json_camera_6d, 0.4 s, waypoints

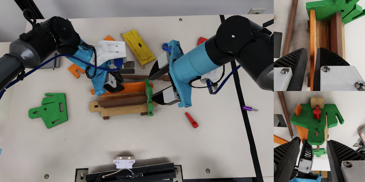R 49 -12 517, -52 31 80, 10 95 -31, 47. L -54 -21 595, 51 42 75, 11 84 -54, 17. Camera 619, 0 -34 -94
{"right": {"position": [0.049, -0.012, 0.517], "rotation": [0.851, 0.078, 0.520, 0.099, 0.947, -0.305], "gripper": 0.047}, "left": {"position": [-0.054, -0.021, 0.595], "rotation": [0.854, -0.353, -0.381, 0.105, 0.836, -0.539], "gripper": 0.017}}

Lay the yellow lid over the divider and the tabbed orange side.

{"right": {"position": [0.099, -0.031, 0.524], "rotation": [0.869, -0.100, 0.484, 0.209, 0.962, -0.176], "gripper": 0.047}, "left": {"position": [-0.060, -0.025, 0.590], "rotation": [0.865, -0.339, -0.369, 0.102, 0.840, -0.533], "gripper": 0.016}}
